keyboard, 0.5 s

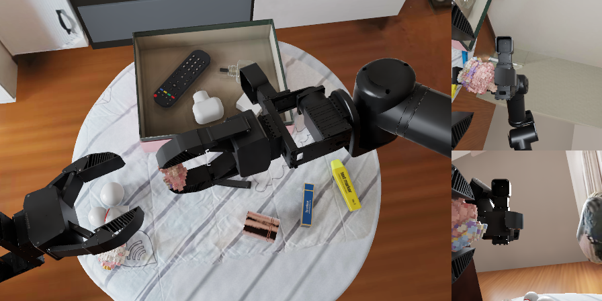R -81 552 198, -94 3 -34, 10 98 -19, 58. L -120 547 182, 90 -8 43, 41 -21 -89, 84. Camera 754, 0 92 39, 100 0 0

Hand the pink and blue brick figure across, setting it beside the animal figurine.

R> a2 r2 s1 x41 L> d27 r3 w12
